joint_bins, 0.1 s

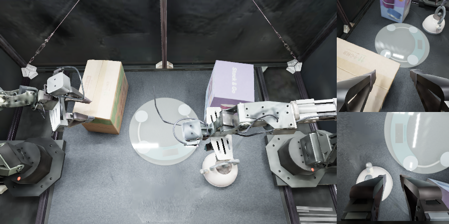R joints -3 -10 26 0 58 -10, 23 -121 174, 0 27 -96, 99 11 3, 21. L joints 44 -47 55 -30 44 39, 127 234 223, 15 -70 -70, -96 -27 6, 53. Camera -171 8 851, 41 -2 -91, -3 -100 1

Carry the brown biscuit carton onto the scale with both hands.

124 134 123 128 123 126 107 144 133 123 122 141 143 255
